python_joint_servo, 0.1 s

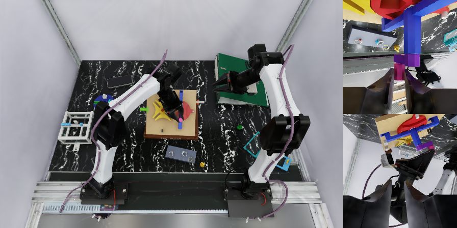R joints 1 103 106 -81 -37 87, 356 -166 280, 16 60 -78, -97 -6 -24, 20. L joints -38 120 113 -75 20 -60, 277 -18 170, -10 -36 -93, 38 -88 30, 16. Camera -178 10 968, 51 1 -86, 0 -100 -1
right.servo_j([0.018, 1.803, 1.857, -1.421, -0.643, 1.513])
right.gripper.move(0.020)
left.servo_j([-0.660, 2.099, 1.977, -1.312, 0.355, -1.055])
left.gripper.move(0.016)

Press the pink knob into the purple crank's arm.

left.servo_j([-0.660, 2.100, 1.971, -1.300, 0.351, -1.055])
left.gripper.move(0.030)
